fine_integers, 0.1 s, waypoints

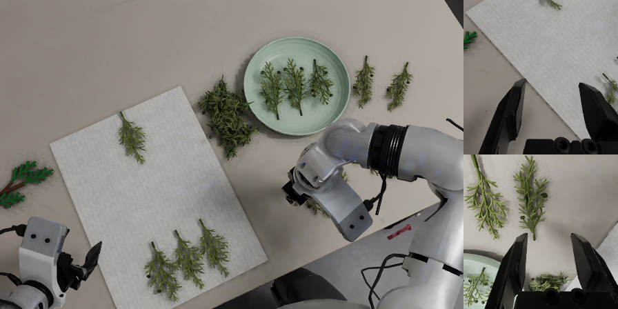R 235 -129 57, 2 2 -100, -34 94 1, 42. L 283 229 88, 55 -49 -67, -66 -75 1, 51. Camera 89 54 926, 27 -11 -96, -36 -93 0
23462,-12935,5716,-5401,30703,221,4160,28271,22921,8783,24643,-9280,10835,5126

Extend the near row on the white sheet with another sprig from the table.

23264,-14181,5150,-5353,30786,151,4159,28249,22923,8761,24520,-9446,10863,5216
